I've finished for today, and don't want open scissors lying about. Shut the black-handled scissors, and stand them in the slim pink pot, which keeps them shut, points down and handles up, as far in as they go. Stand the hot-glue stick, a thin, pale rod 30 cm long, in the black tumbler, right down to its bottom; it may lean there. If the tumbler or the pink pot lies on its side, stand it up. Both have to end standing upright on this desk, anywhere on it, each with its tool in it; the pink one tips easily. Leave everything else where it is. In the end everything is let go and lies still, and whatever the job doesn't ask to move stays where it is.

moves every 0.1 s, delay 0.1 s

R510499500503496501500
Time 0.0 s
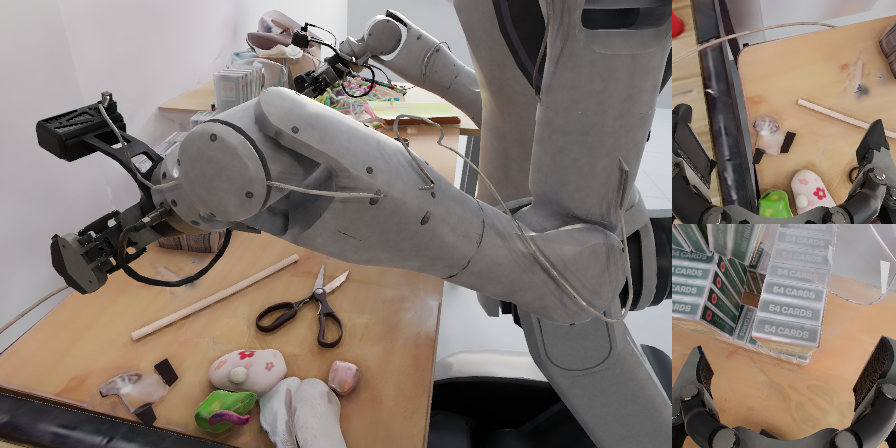C531 R472575523418557495493499600121e589569494 L438570357426555539544497589121e555567347

R520498500505493502500
R539499503510486503500
R553500503513479504500
R559506507513477502500
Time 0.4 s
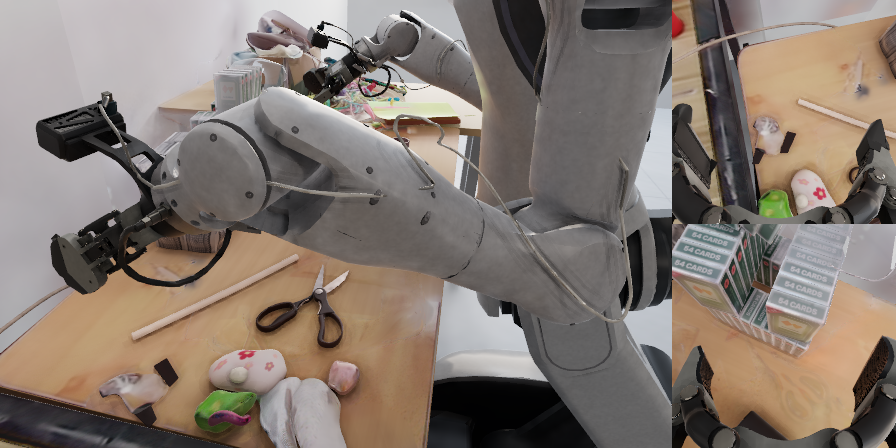C531 R482574522416553486476488596121e599565497 L438570357426555539544497589121e555567347

R558508508512476500500e557460533
R554513509510475495500e563423567
R554522509510473489500
R548532508508473483500
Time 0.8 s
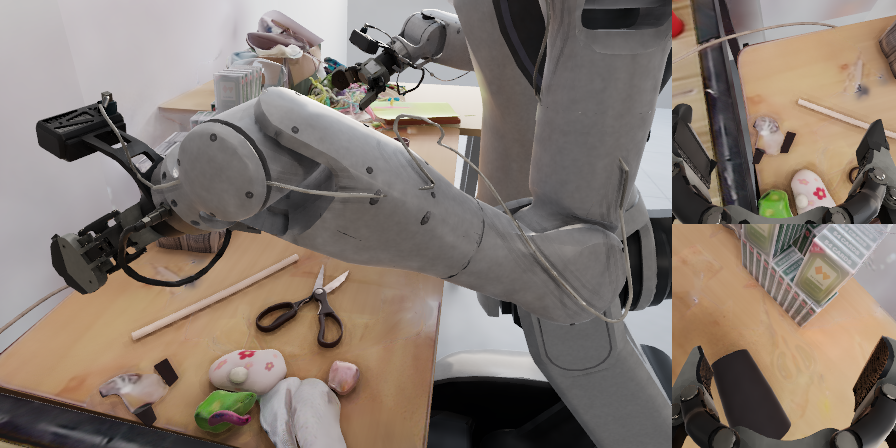C531 R503575524424554464445474579121e620546512 L438570357426555539544497589121e555567347

R543537508505475479500e484404567
R530540508503480477500e463427554
R520543508503485477500
R510530505502491484500
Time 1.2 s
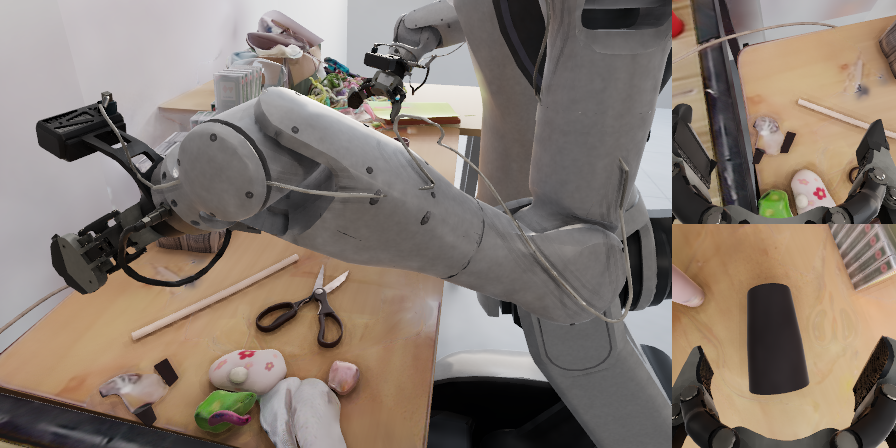C531 R517589528455573449418489557121e616514536 L438570357426555539544497589121e555567347

R506519503501495489500
R503509501500497495500
R501504500
hold
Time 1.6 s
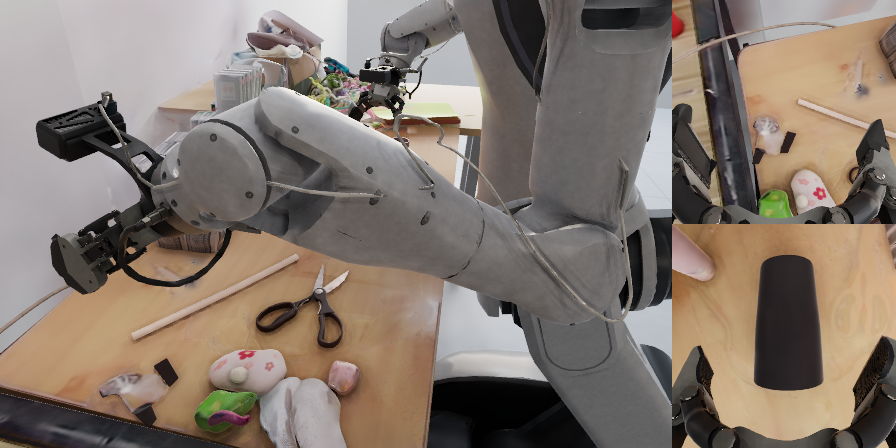C531 R520596529468578447414499551121e606507542 L438570357426555539544497589121e555567347

hold
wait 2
R500506501
R500512501
R501523500501500499493
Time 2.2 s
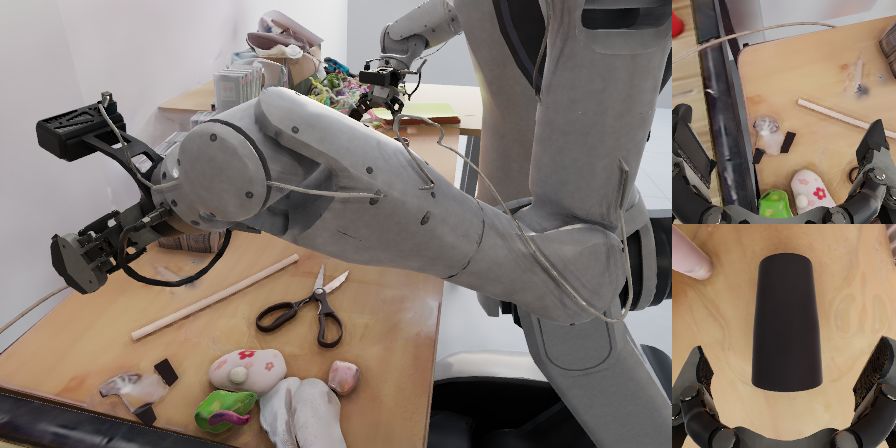C531 R519597529468578447414499551121e604507543 L438570357426555539544497589121e555567347

R501531500501499499493
R503528499500498498495
R503523500
R501515500
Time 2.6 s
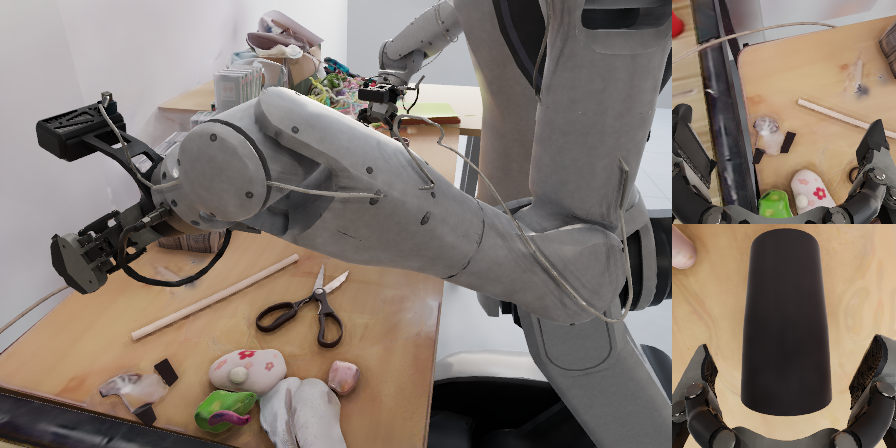C531 R519608530468579447414499550114e597506545 L438570357426555539544497589121e555567347

R501509500
R500503499500500500460
R500501499500500500460
R501500499500500500460
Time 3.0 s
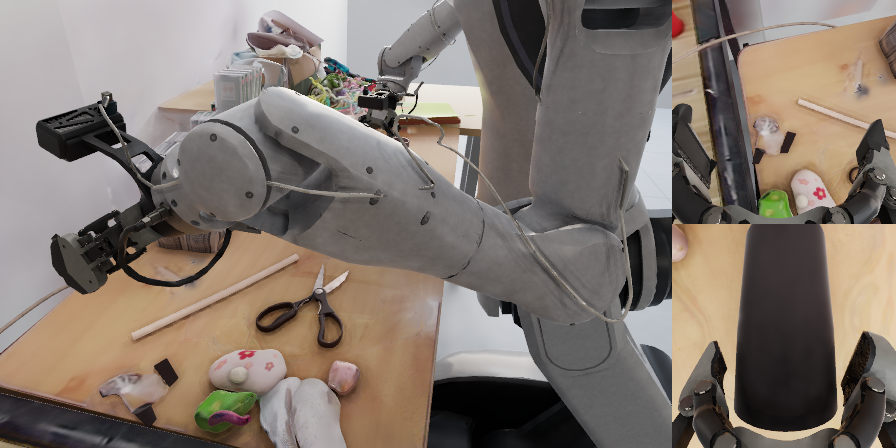C531 R519611530469579447413499550094e593506546 L438570357426555539544497589121e555567347

R501500500499500500460
R501500500499500500460
R501500500500500500460
hold
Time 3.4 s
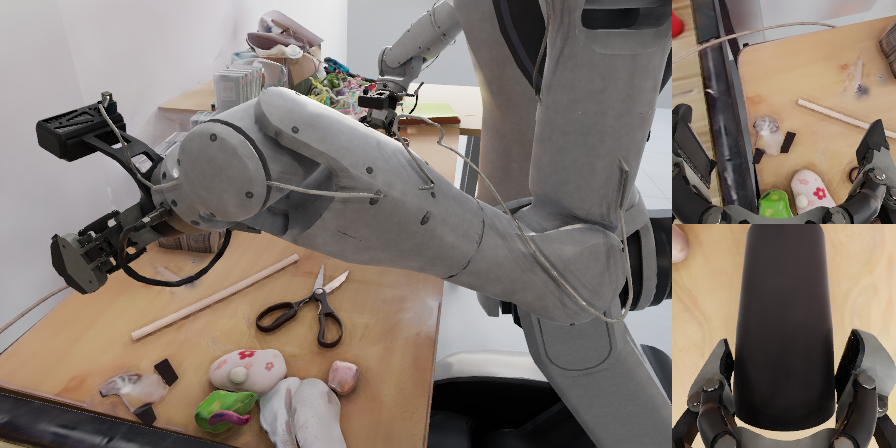C531 R519611530469579447413499550088e593506546 L438570357426555539544497589121e555567347

hold
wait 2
R499495499
R499489498501500499490
R494476494505498500490
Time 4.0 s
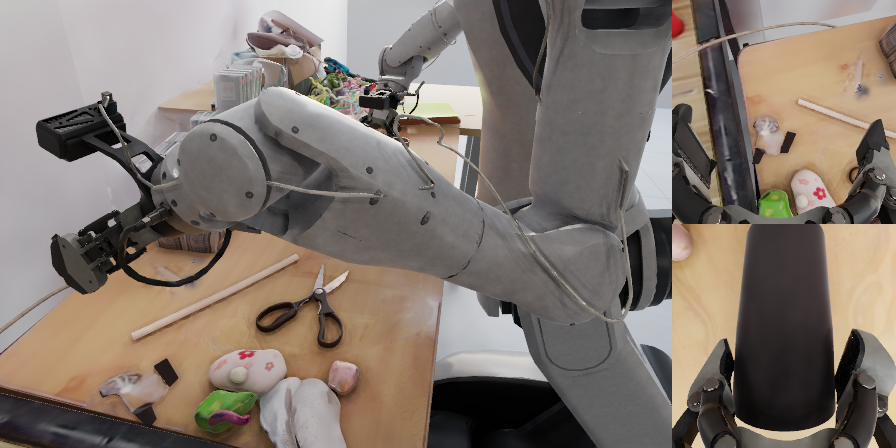C531 R520610530470580447413500549088e595506546 L438570357426555539544497589121e555567347

R488466489509496500490
R482463481514493500490
R480465476518491499490
R479471469522489496490
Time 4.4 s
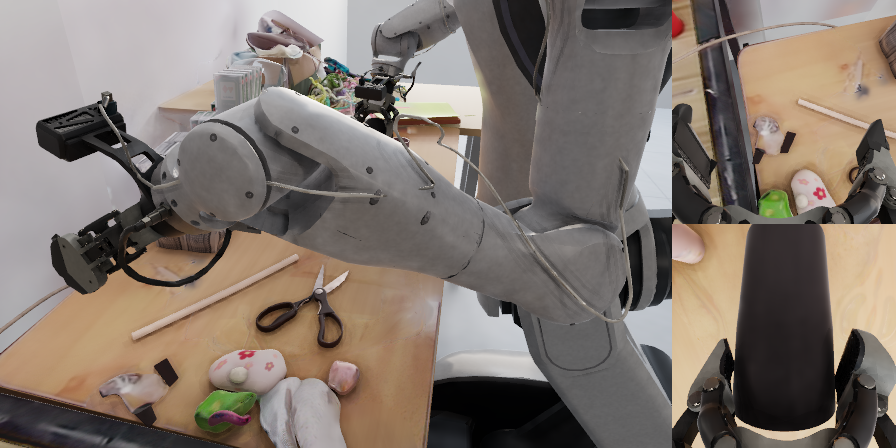C531 R518600525478589461410496543088e600506544 L438570357426555539544497589121e555567347

R477476466525488495490
R477481462526487494490
R478485463527488493490
R479490463527489491490
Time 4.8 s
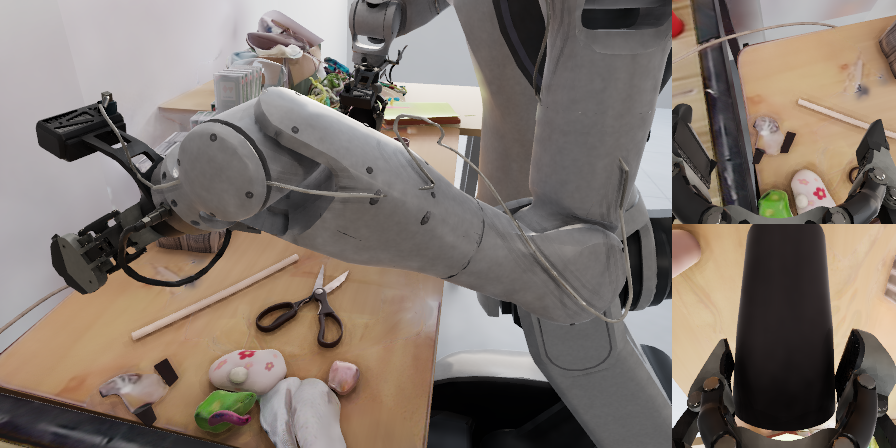C531 R510592514490599495405492529088e583502545 L438570357426555539544497589121e555567347

R479493464527489491490e390464473
R481498466528489492490e388465453
R480499473531490492490
R481504472529491492490
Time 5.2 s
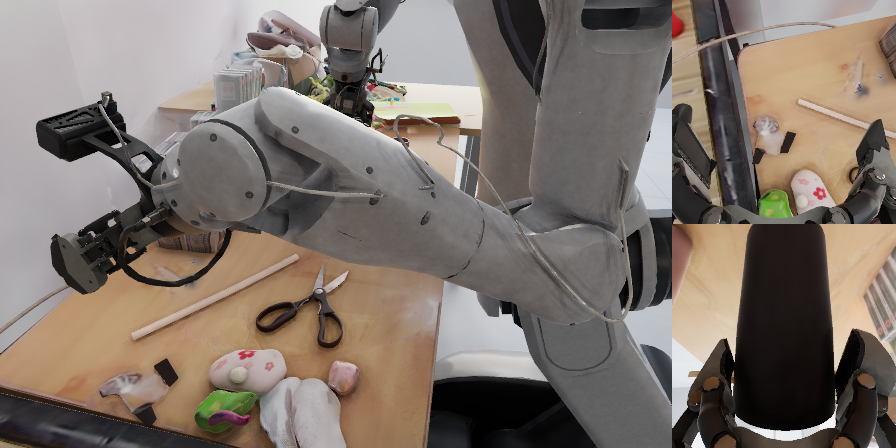C531 R504590502501594535401495516088e543491533 L438570357426555539544497589121e555567347

R483509470527492493490
R487513474523494495490e444499412
R487513480520494497490e461501417
R490508488514496499490
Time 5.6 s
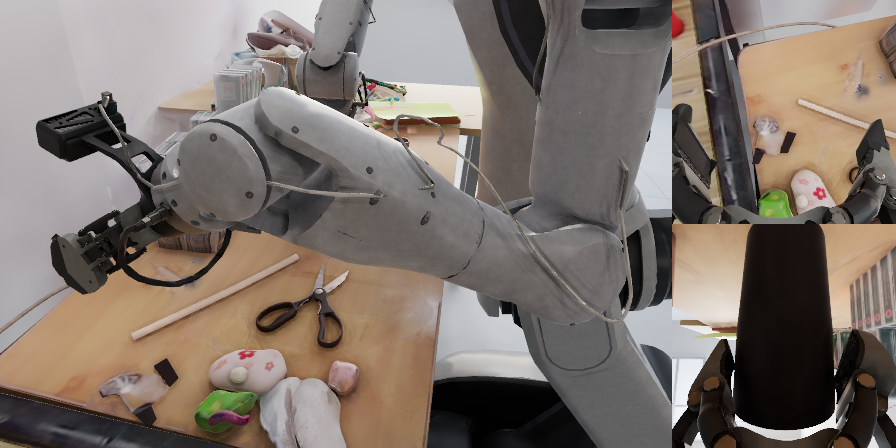C531 R498594492506575566400501508087e516492504 L438570357426555539544497589121e555567347

R493505492508497499490
R498503497504499499490e495498480
Re498495488
R498498500
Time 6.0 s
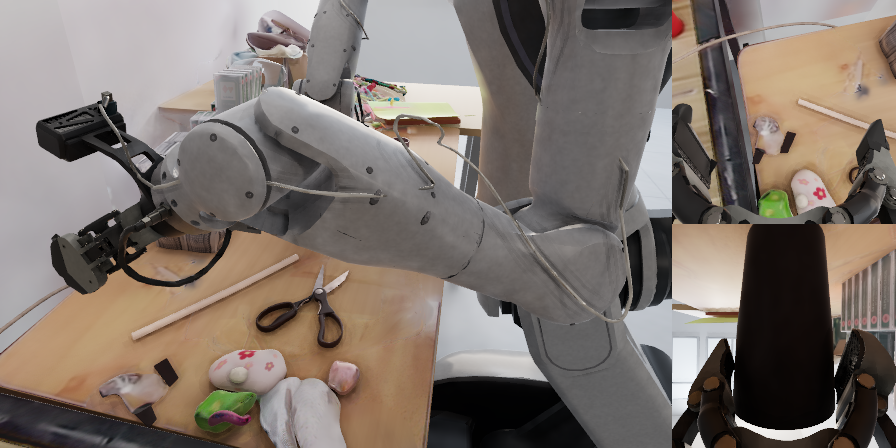C531 R497596490505568573400502505087e512493489 L438570357426555539544497589121e555567347

R498498500
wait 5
R500502500
R500505500
R501507500e498494485
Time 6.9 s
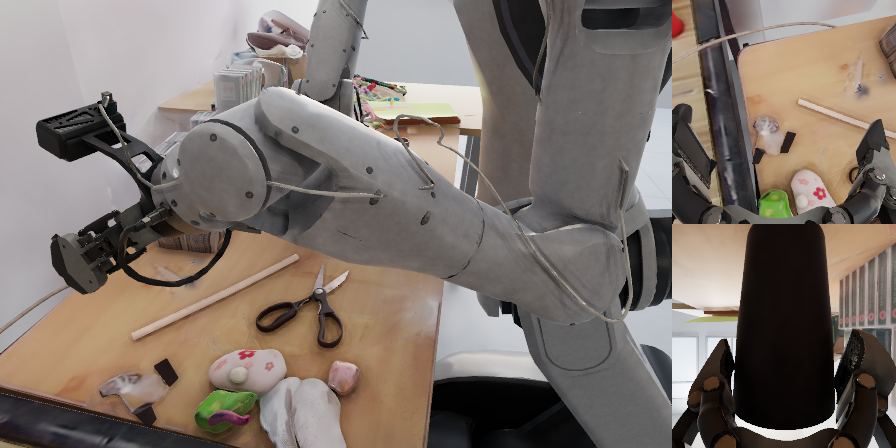C531 R496596490505567574400501505087e511492487 L438570357426555539544497589121e555567347

R501507500e498491480
R498503501
R498504501
R500506501e499495484
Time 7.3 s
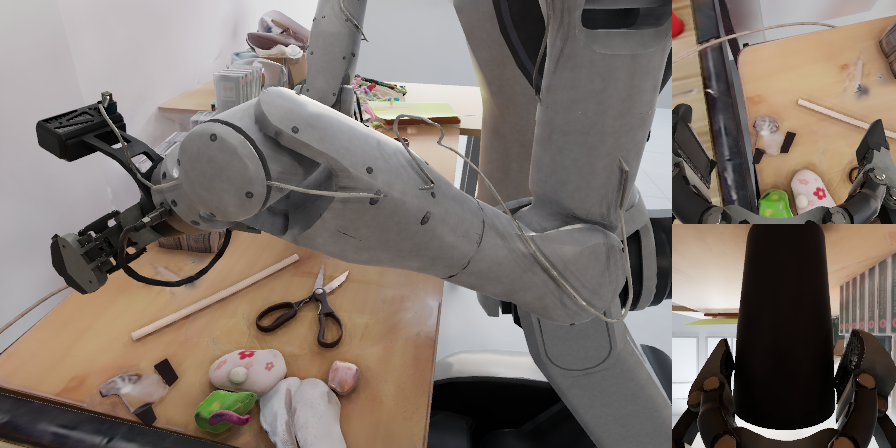C531 R496598489505567574400501505087e511491482 L438570357426555539544497589121e555567347

R501507501e499493479
R498504502
R499506501
R500500500
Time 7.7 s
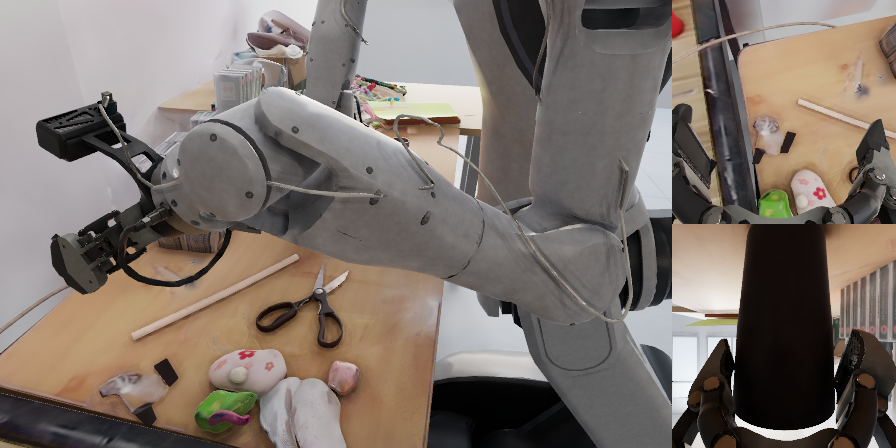C531 R496600490505567574400501505087e511490477 L438570357426555539544497589121e555567347

R500500500500500500490
hold
hold
hold
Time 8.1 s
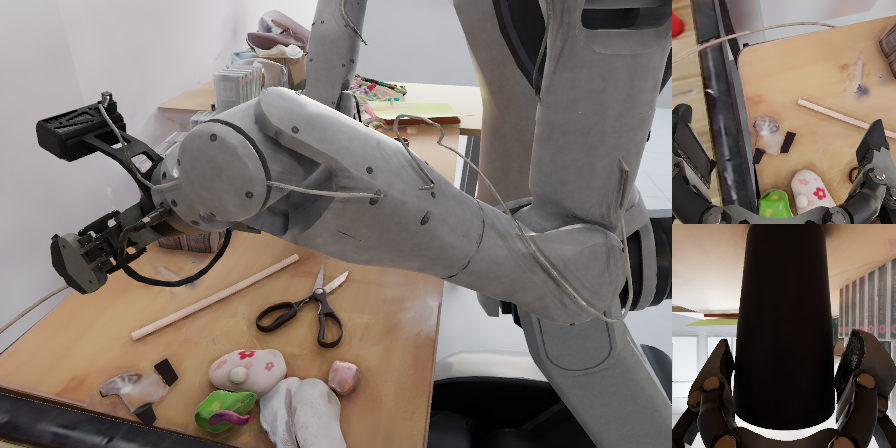C531 R496600490504567574400501505087e511490477 L438570357426555539544497589121e555567347

hold
R501501500500500500529 L501503503497504500500
R501500500500500500529 L502506506493508499500
R501500500500500500525e501494487 L504512513487515498488
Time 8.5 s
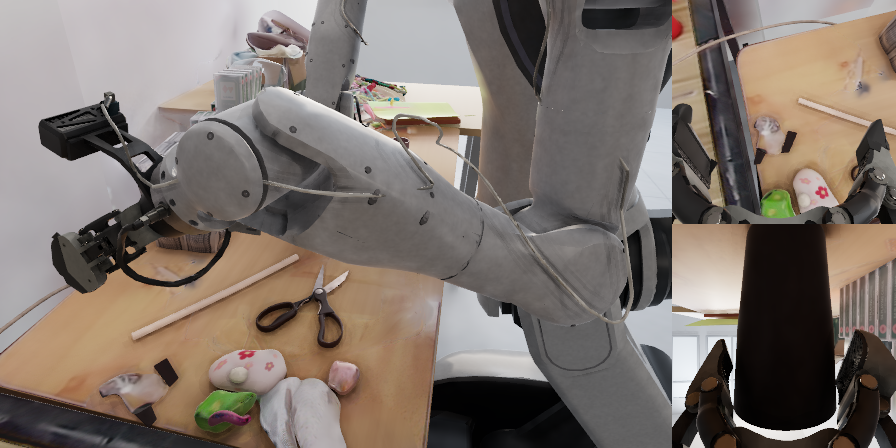C531 R496600490505567574400501505100e511490476 L438570357428557540548500588121e554566345

R500500500500500500507e501493485 L505515518482521498488
R497491496 L505518520480523497483e485485453
R499486492 L505518520480523497489e482481449
R499472483 L507520519479524497485
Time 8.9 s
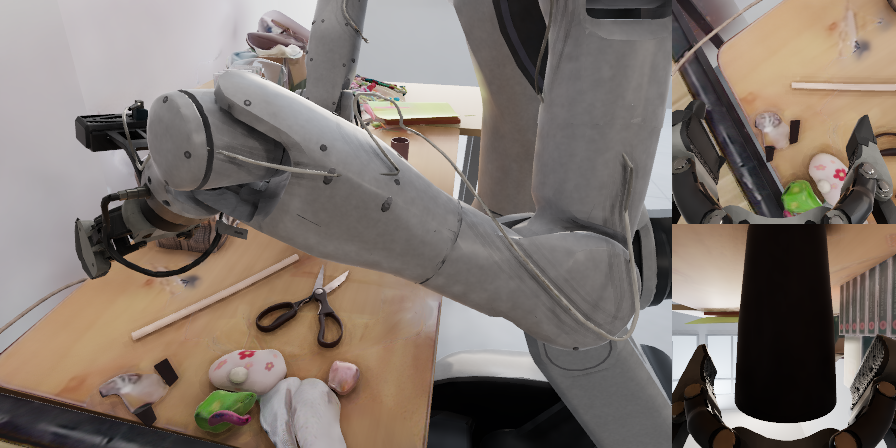C531 R496598489505566575400501505116e511487474 L440577365442570543571517568103e549563333

R498461478 L507519520480525498490
R498458484497501502500 L506518520480524498486e469478474
R501459493496503503500 L505518519479523498490e465475475
R505460516493508506500e523449515 L506518518479524497485
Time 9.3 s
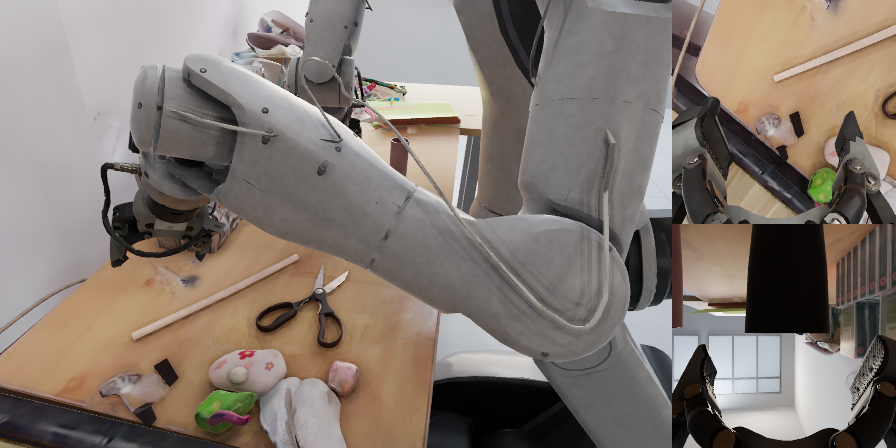C531 R496583483505568573400500506116e515475475 L443585373460584537590529532086e538555322

R508463532490511508500e531444528 L505518519479524497489
R510464551490514511500 L504517519480524498485e460475496
R512470557487516513500 L505516520480524498490e454461490
R513475561487517514500 L504517515478524498489
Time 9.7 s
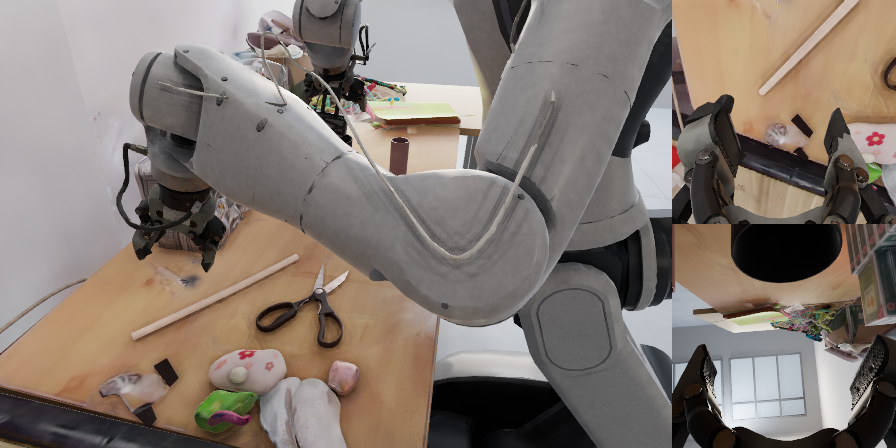C531 R499569497505578562403490521116e527457489 L446593381474594522595529490068e523546320

R513478562487518515500 L504517517479524498493
R511482563487518516500 L504516516479524498493
R508485562487518517500e569500558 L503516514478524499500
R505491563488519518500e566511553 L501514514480523499500
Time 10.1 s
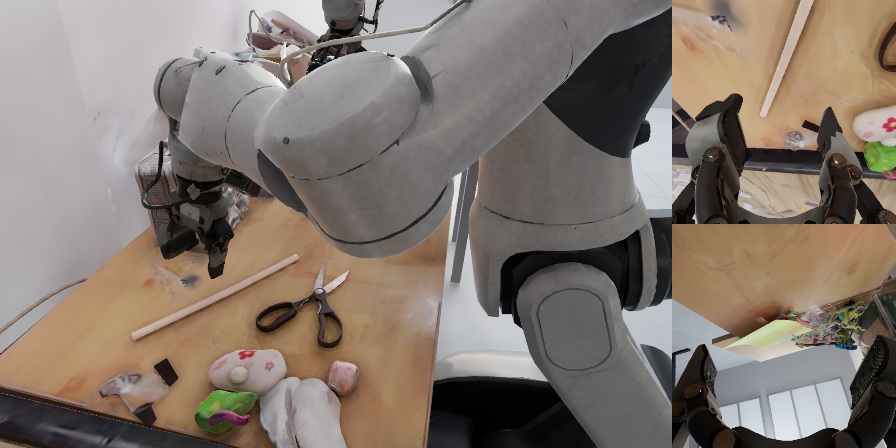C531 R502560523499588548414475544116e551448513 L449601389483598501586516451057e503528323

R502497561488519519500 L501512514482521499500e463451546
R501501558490517518500 L498507507486514501500
R501503554492516516500 L497503503491509501500
R502504538494511511500e529519518 L499502501496504500500e492483515
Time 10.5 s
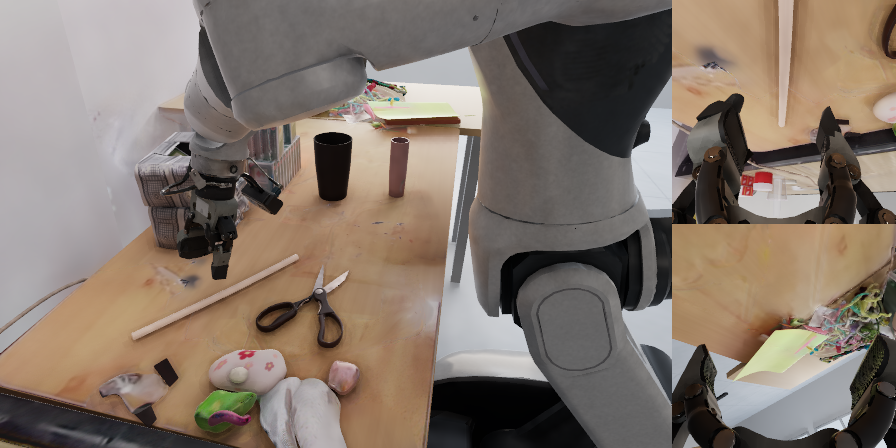C531 R502559548486592537434463565116e572454530 L450606394482597484571501429056e490513337

R501503524496507508500e520515512 L498500500
R500502508497504505500 L498499499
R500500502498502502500 Le498495503
hold
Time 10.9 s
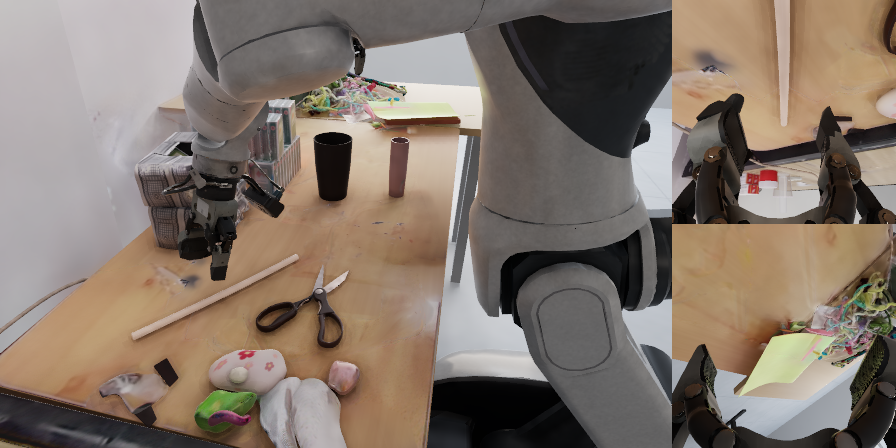C531 R502561557481592535443460572116e579460535 L450606394482597482569500428056e489509340

hold
hold
hold
hold
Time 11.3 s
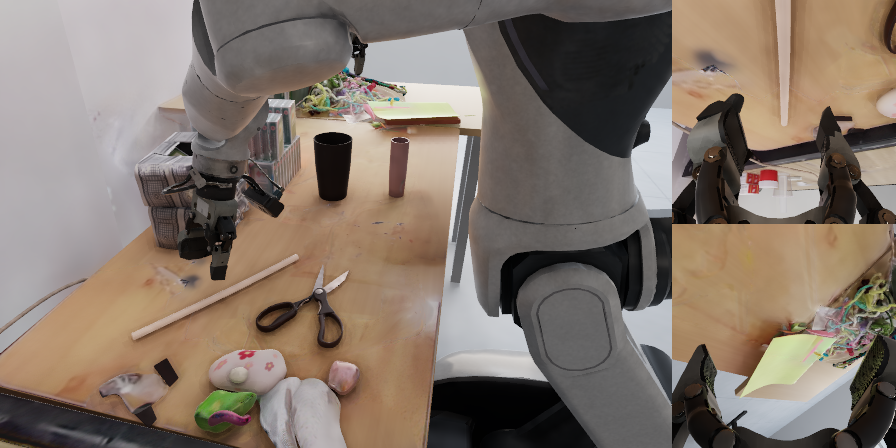C531 R502561556481592535443461572116e579460535 L450606394482597482569500427056e488508341

hold
hold
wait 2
L505506505
L511513510
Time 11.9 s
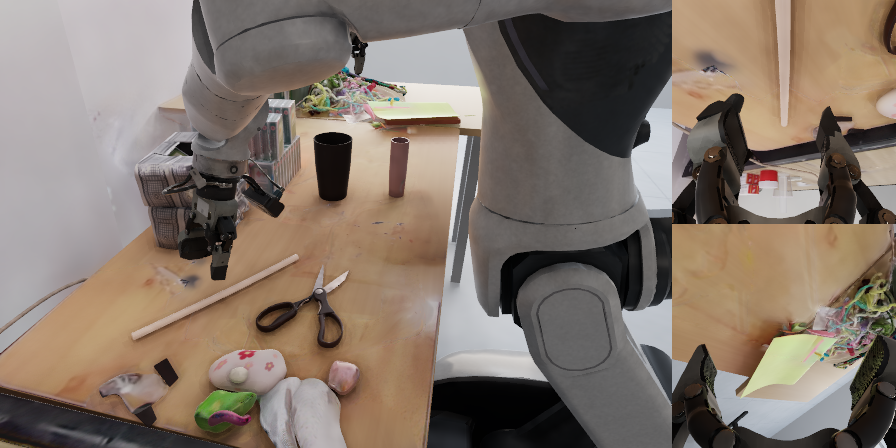C531 R502560556480592534444461573116e580459534 L450606394482597483569500428056e488508342

L520524516
L524530520499502499500e498507526
L520529515499502499486e498504525
L509523505499501500486
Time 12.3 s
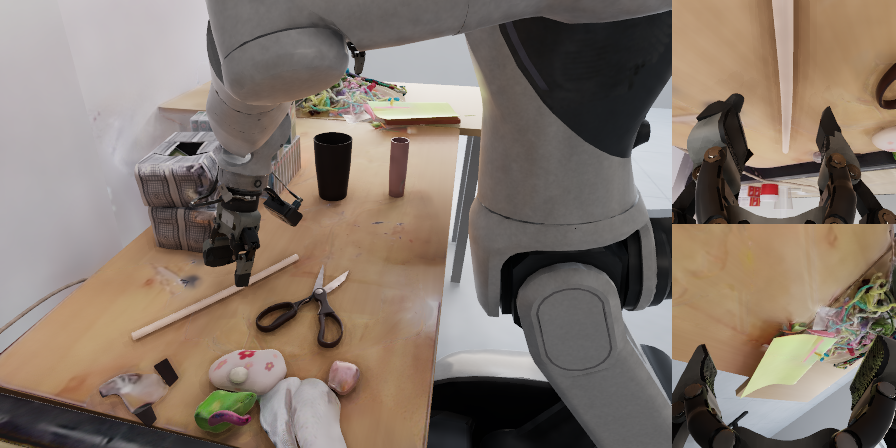C531 R502560556480592534444461573116e580459534 L458615402482597483568500427054e488512348

L502516500499500500489
L502511499
L501504500500500500460e498493507
L501502499500500500460e497489507
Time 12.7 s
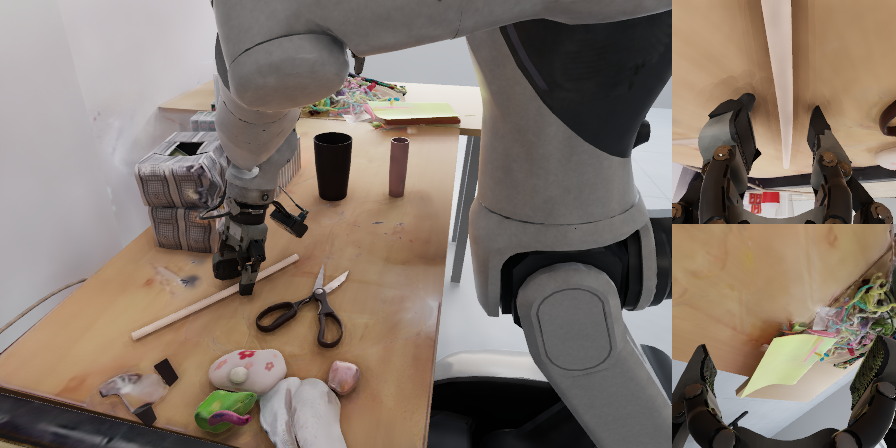C531 R502560556480592534444461573116e580459534 L458621403482597483569500427034e488513352

L501501497499501500474
L501501498499501500491
L501500499500501500491
L501500499500500500491
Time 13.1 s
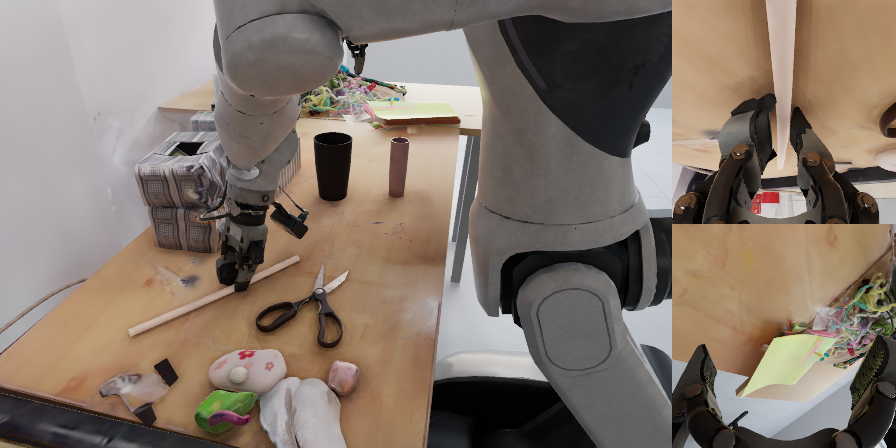C531 R502560556480592534444461573116e580459534 L459621403482597483568500427010e487511354

hold
hold
hold
L500494500
L500487500
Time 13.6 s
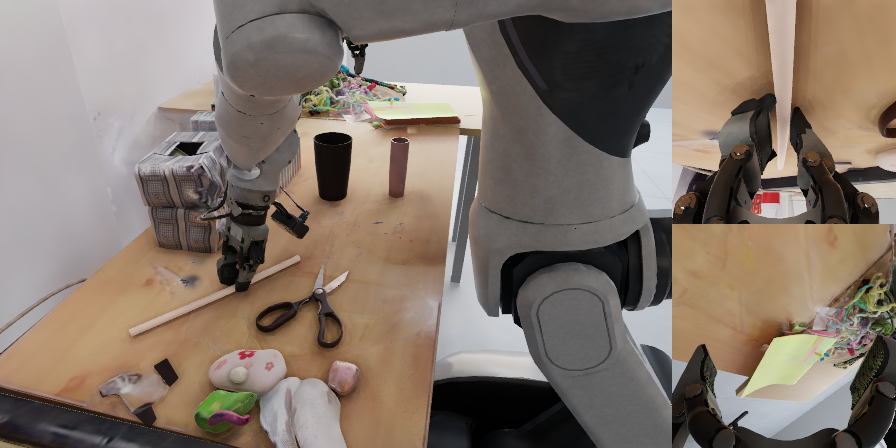C531 R502560556480592534444461573116e580459534 L459621402482597483568500427010e487510354

L501472509504497499491
L503461517507495499491
L504454530513491499491e497473489
L508454538517487498491e499477488
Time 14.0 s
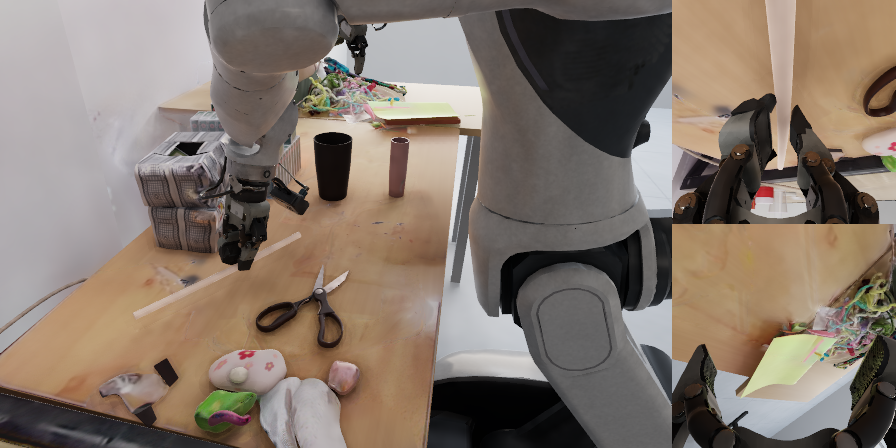C531 R502560556480592534444461573116e580459534 L461610407485598488573503432010e487505350

L509453544519485497491
L512453548521484497491
L513452549522483497491
L514453549522483496491
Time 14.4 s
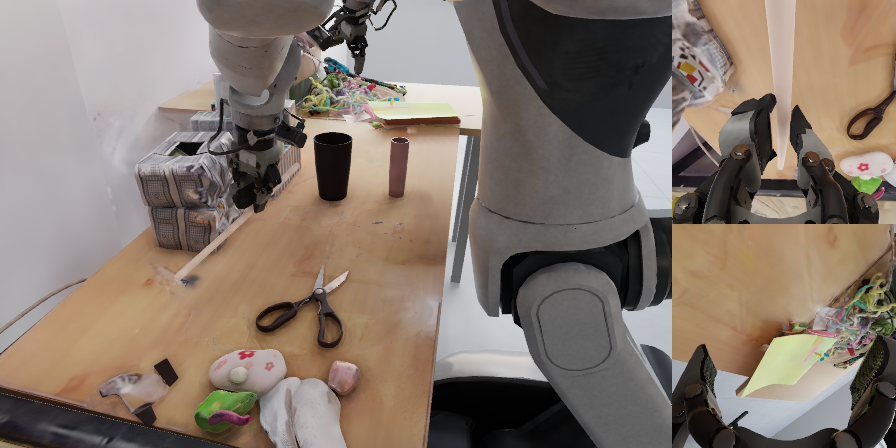C531 R502560556480592534444461573116e580459534 L466591425489598514587516454010e487498345

L513453549522484496491e502507490
L514452549522484496491e502512493
L516454548522483496491
L516454548522484496491
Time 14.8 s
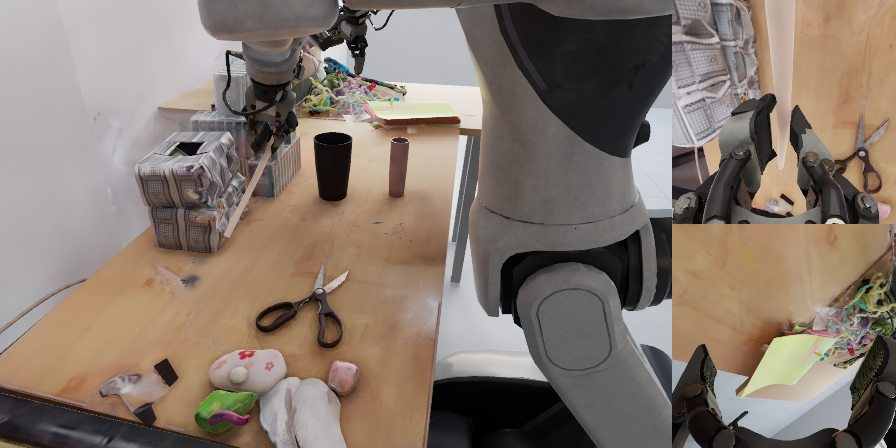C531 R502560556480592534444461573116e580459534 L470572445486590541597521485010e487500342

L517454549522484496491
L518454550522484496491
L520454550522485496491e500521519
L519454549522485495491e501524525
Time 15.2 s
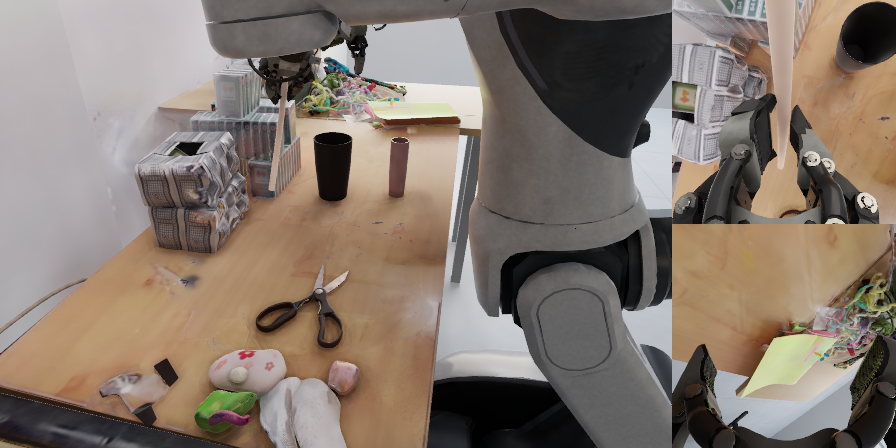C531 R502560556480592534444461573116e580459534 L475553464476574563597516518010e487504346

L519457546521486495491
L517459543519487497491
L514471531514491498491
L510481520509496498491
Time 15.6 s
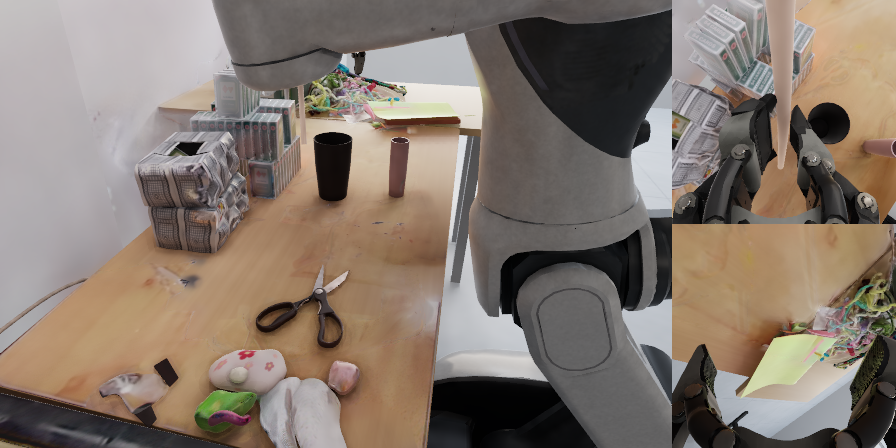C531 R502560556480592534444461573116e580459534 L480537481464556574591503542010e487511357

L504491509504498499491
L501495504e502506505
L500498502e502506502
L501498502
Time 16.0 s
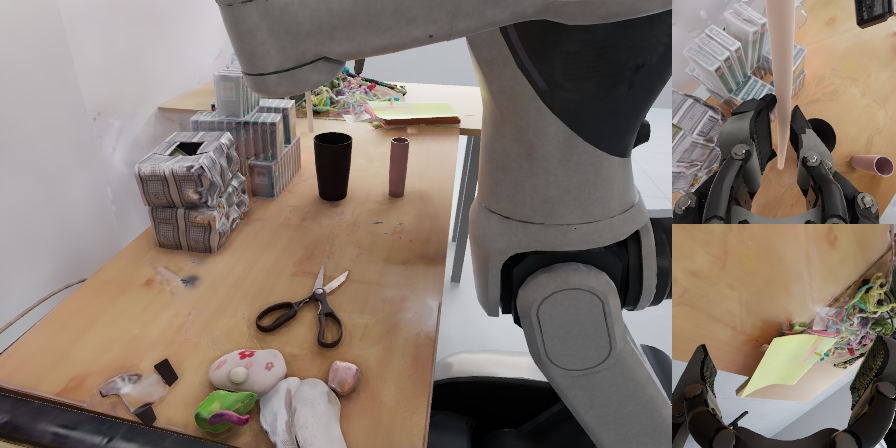C531 R502560556480592534444461573116e580459534 L482534485462553576590500545010e488513360

L501498502
L501498501
hold
hold
hold
